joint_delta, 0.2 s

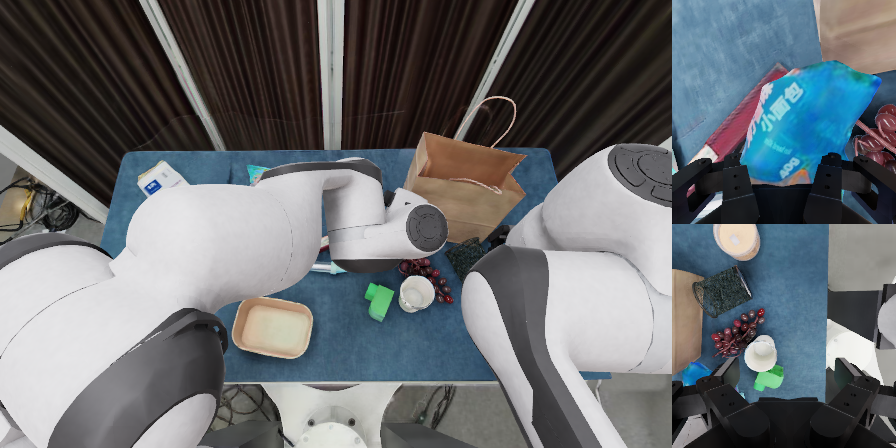R joints -1 -41 -1 -154 0 112 45, 320 -255 302, -3 1 -100, -100 2 3, 85. L joints -13 29 -26 -120 55 144 -105, 492 -100 71, 31 14 -94, -32 -92 -24, 45. Camera 175 -19 872, 41 1 -91, 2 -100 -1

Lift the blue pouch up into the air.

R500500500500500500500491 L524491484496449504526499
